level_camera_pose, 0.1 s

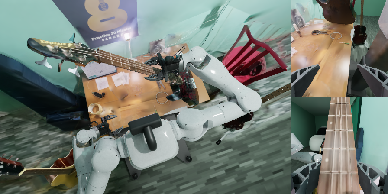R -5 695 300, -97 5 -25, -25 1 97, 53. L -194 1064 89, 72 56 41, 50 0 -87, 79. Camera 1245, -1 97 24, 100 1 0
R499674325403505475475501597053 L452766272572556541550500413079

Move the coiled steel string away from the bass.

R501671326403504476476500597012
